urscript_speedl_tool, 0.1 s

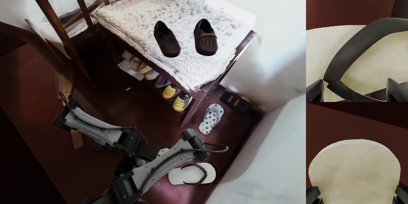R -142 657 -120, -28 87 -41, -88 -6 46, 72. L -99 687 3, -20 79 -58, -36 -61 -71, 68. Camera 871, 2 88 47, 100 -2 0

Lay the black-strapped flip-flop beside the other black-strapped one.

speedl(in_tool([-0.005, -0.010, 0.005, 0.01, -0.03, 0.02]), a=5) # right
rq_move(174) # right
speedl(in_tool([-0.034, -0.050, -0.121, 0.19, 0.03, -0.09]), a=5) # left
rq_move(79) # left
